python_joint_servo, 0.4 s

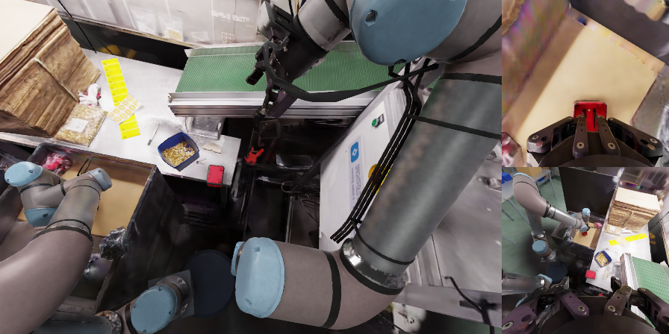R joints 66 -93 45 -35 -64 70, 380 -119 639, 9 43 -90, 99 -9 6, 88. L joints 109 -72 114 -131 -90 -76, 445 525 45, -1 0 -100, -99 -11 1, 14. Camera 80 2 980, 38 -21 -90, -24 -96 12
right.servo_j([1.158, -1.631, 0.782, -0.618, -1.115, 1.224])
right.gripper.move(0.088)
left.servo_j([1.908, -1.263, 1.991, -2.291, -1.575, -1.325])
left.gripper.move(0.014)

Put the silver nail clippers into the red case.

left.servo_j([1.740, -1.450, 1.976, -2.107, -1.527, -1.438])
